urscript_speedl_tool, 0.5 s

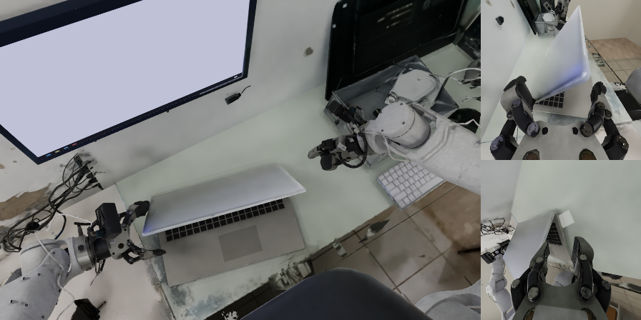R 208 805 400, -60 79 10, 79 61 -6, 45. L -194 769 200, 90 17 40, 40 0 -92, 110. Camera 914, 0 90 44, 100 0 0

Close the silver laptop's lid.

speedl(in_tool([-0.053, -0.007, 0.069, 0.19, 0.03, 0.19]), a=5) # right
rq_move(160) # right
speedl(in_tool([-0.035, 0.042, -0.002, 0.00, 0.00, 0.01]), a=5) # left
rq_move(25) # left
